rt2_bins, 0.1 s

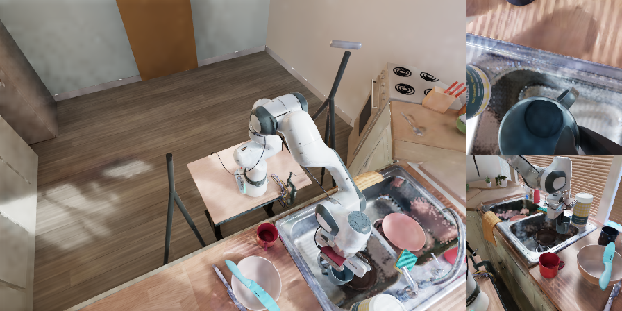R 553 33 90, 8 2 -100, -96 -26 -8, 7. Camera 650 -459 1124, -57 29 -77, 45 90 0

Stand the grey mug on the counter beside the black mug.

0 128 122 129 128 128 128 255
